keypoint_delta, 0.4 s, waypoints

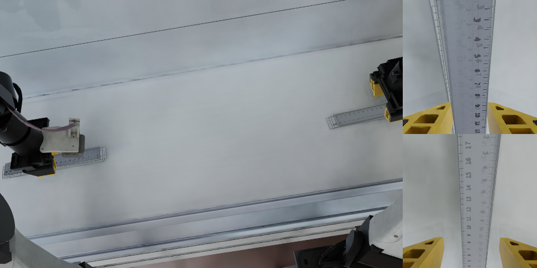R 337 676 344, -1 100 -2, 21 -2 -98, 46. L -374 673 235, 3 100 -7, 14 -7 -99, 27. Camera 717, -7 92 39, 100 8 0

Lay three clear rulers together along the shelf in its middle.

R500500500501500496499500505 L657461532492504519493499509
